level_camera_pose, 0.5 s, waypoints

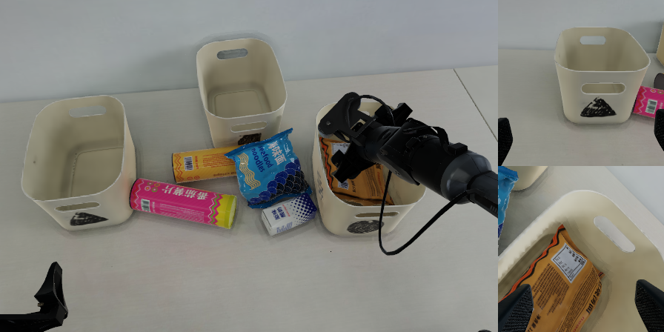R 198 550 443, -3 74 67, 69 -47 55, 80. L -333 537 178, -14 29 95, 98 -7 16, 105. Camera 728, 0 82 57, 100 0 0
R549638361497574567569453555080 L417634295486529595598493516105

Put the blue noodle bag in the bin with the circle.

R536629361493584554545454577087
